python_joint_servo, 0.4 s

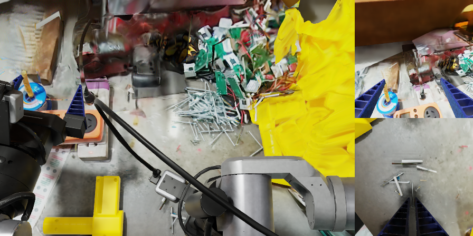R joints -62 -43 78 -119 -50 72 -61, 265 -40 19, 12 24 -96, 90 -44 0, 12. L joints 11 11 1 -133 16 40 94, 445 227 192, 96 -13 -26, -14 -99 -2, 103. Camera 148 -2 835, 35 1 -94, 3 -100 0
right.servo_j([-1.079, -0.750, 1.362, -2.076, -0.879, 1.253, -1.072])
right.gripper.move(0.012)
left.servo_j([0.190, 0.196, 0.016, -2.326, 0.277, 0.691, 1.647])
left.gripper.move(0.103)

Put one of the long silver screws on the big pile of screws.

right.servo_j([-1.073, -0.737, 1.370, -2.052, -0.869, 1.244, -1.078])
right.gripper.move(0.000)
